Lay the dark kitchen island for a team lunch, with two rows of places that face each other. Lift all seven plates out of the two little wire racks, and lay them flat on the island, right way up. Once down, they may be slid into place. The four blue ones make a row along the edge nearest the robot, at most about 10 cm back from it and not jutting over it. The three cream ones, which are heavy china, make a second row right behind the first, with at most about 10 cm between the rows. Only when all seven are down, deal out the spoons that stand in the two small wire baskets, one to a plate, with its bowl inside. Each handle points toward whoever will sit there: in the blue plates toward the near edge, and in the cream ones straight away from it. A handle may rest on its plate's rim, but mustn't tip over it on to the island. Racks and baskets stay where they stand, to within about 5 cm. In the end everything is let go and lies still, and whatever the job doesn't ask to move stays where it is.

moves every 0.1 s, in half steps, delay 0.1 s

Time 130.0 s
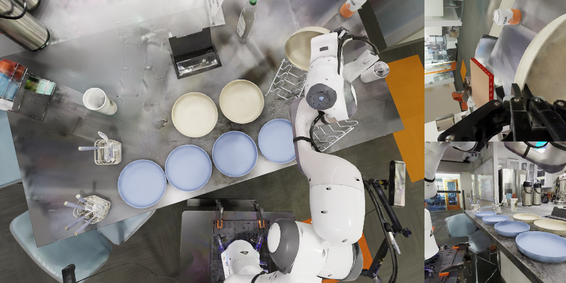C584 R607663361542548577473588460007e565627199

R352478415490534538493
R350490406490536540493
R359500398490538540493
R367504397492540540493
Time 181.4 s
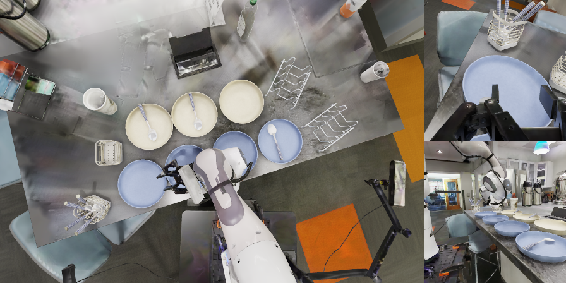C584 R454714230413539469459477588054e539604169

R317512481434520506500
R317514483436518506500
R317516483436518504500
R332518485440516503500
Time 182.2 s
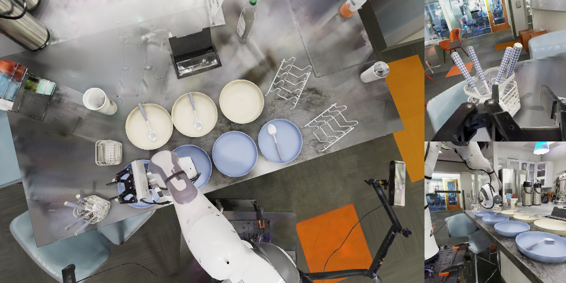C584 R406712222405511470473524593054e525615185

R471516508485504494500
R487512510489502494500
R493512509491502493500
R495512505493502493500
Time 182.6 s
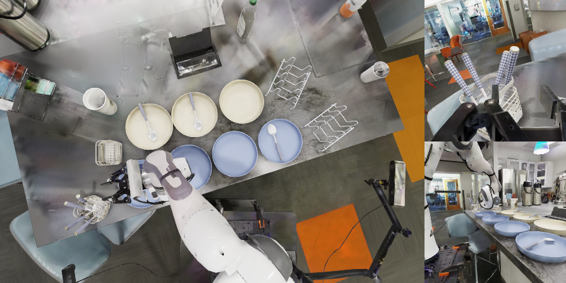C584 R402713222405509470474529592054e523618187

R494514501493502495500
R496512499495500495500
R496510501
R498506502
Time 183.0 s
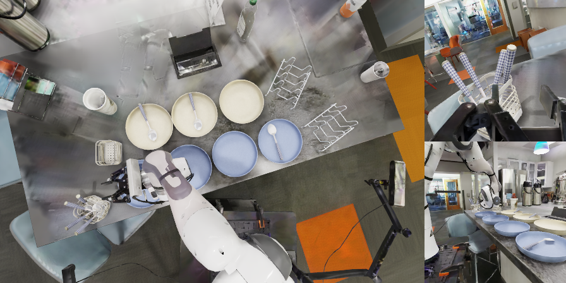C584 R401714223405510471475532592054e523618188

hold
hold
hold
R501500496
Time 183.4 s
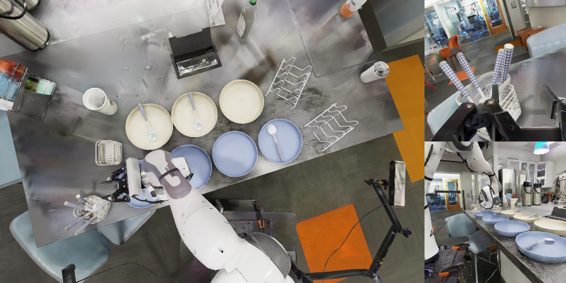C584 R401714223405511471476532591054e523618188

R503500495
R503500495
R503500495
R502500498
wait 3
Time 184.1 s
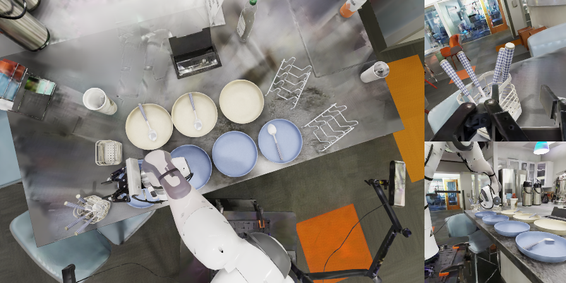C584 R401715223405511471475532591054e523618188

hold
R489490496498500500500
R476482491496498501500
R442474480494498499500
R415472473492498499500
R400484469
R396498469
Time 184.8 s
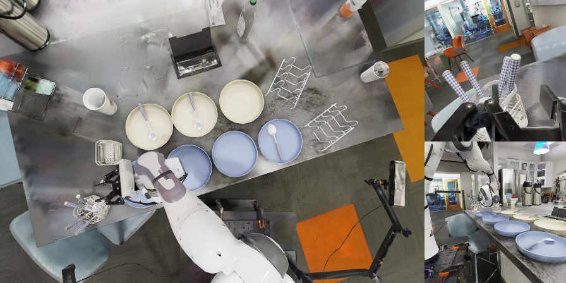C584 R395711220406511468474534590054e521619187

R414510481
R434514492496506503500
R454514501496506503500
R467512507496506503500
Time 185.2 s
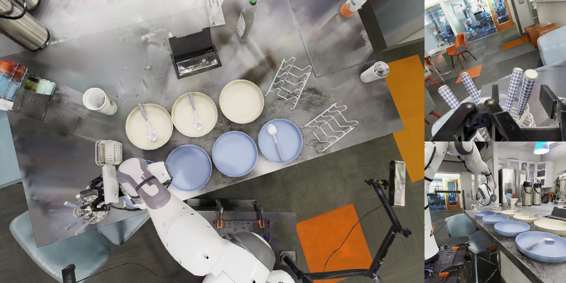C584 R384710215406511467472535589054e517621187

R475508508498506502500
R481506507498506502500
R483504505498506502500
R484504504498506502500
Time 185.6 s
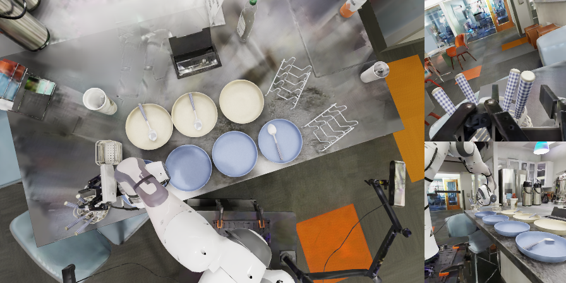C584 R382711216406511467472535589054e516622189

R486504502498506502500
R486504502498506502500
R488504502498504502460
R492504501500502502460
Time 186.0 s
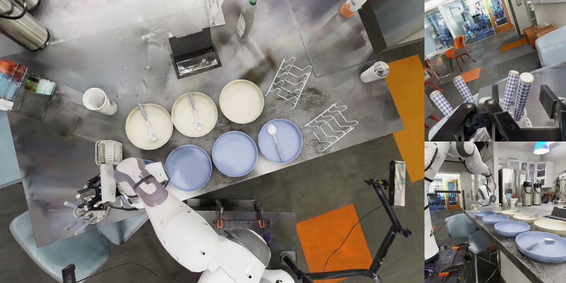C584 R381711216406510468474536589052e515623189

R496504503502502502460
R501502504502502500460
R503500504502500500469
R502500502502500500480
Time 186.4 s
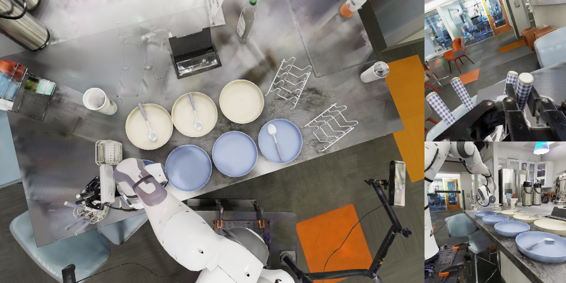C584 R380712216405510469475536590017e514623189

R502498502502500500485
R502498500500500500485
R502500500500500500485
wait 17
R502490502
R505484503
R506464511
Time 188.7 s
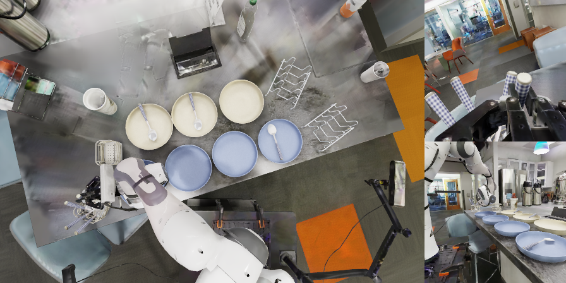C584 R380712217405510470475536590015e514623189

R507448517
R509432521
R510422523
R512416524
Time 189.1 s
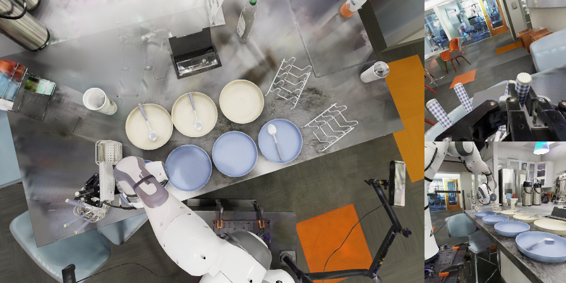C584 R381707220405510471476534591015e516621187

R512414524496494499490
R515398532496494499490
R517384542496494499490
R531392532515488494490
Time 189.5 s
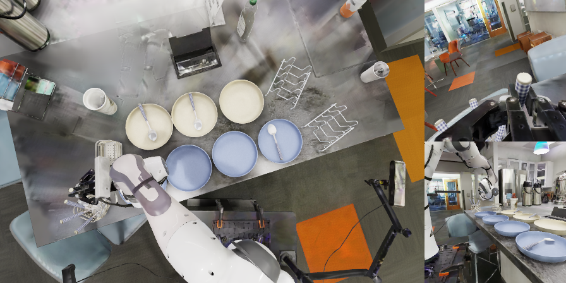C584 R382694225405510472477534591015e519617183

R545410517532480487490
R566440494554474480490
R582464479569468475490
R594490469579466474490
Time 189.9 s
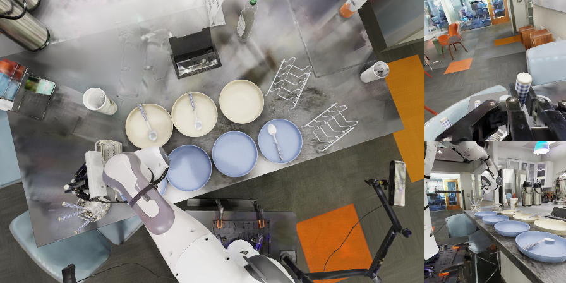C584 R388682229408521467471517594015e523611176

R603512462585464475490
R607534459587464477490
R609550461589462476490
R607564461589460476490
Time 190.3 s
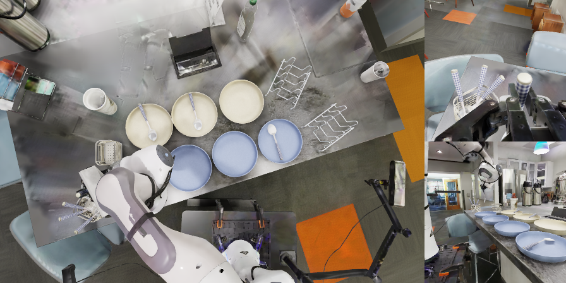C584 R401681226417544465454482587015e528605166

R605572462591460476490
R601582462589458476490
R599588461589456474490
R593596462589454472490
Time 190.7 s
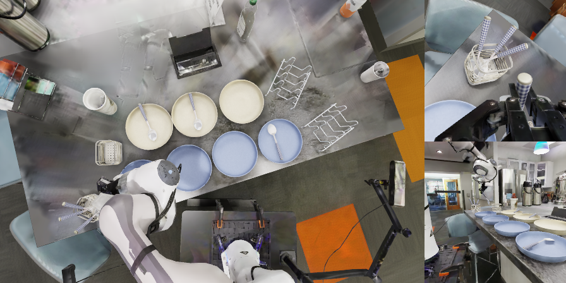C584 R415691222429565474436454562015e532601155

R591600462587454471490
R586606465584454469490
R582610467582454469490
R575614472578456468490
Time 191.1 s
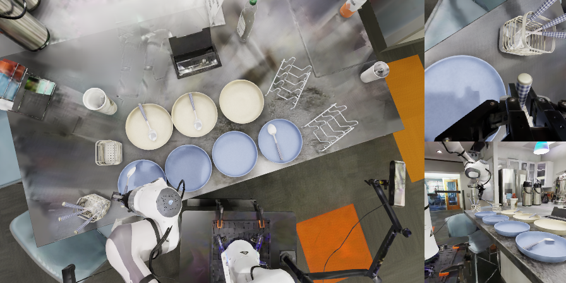C584 R427706217442581491420445524015e535599146

R567616476576456468490
R548614483561464473490
R530612487547470479490
R509600495528480486490
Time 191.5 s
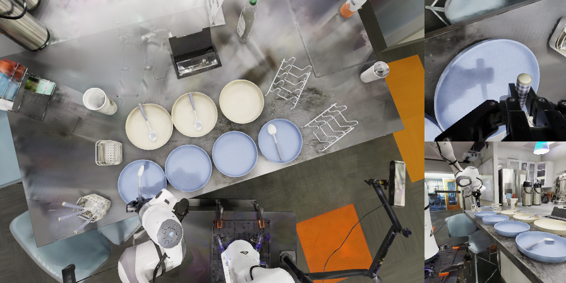C584 R437722214454588511411454492015e534599144

R494592501517486491490
R484572504508492497490
R479556505504494499490
R472534504502494502490
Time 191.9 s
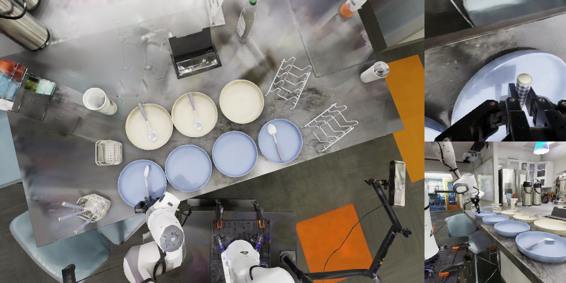C584 R441735213459590516409461484015e528601151

R469520507503494504490
R469510507503496504490
R471504508503496504490
R473500510
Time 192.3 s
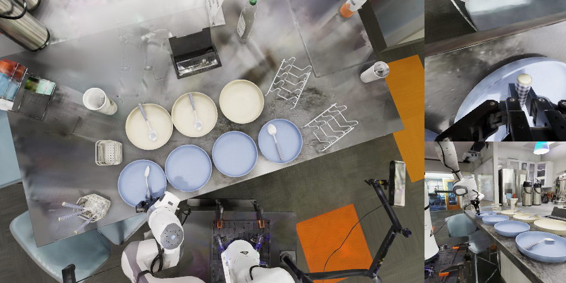C584 R441739212459590516409461483015e526603155

R475500508
R475500508
R477500508
R479500507
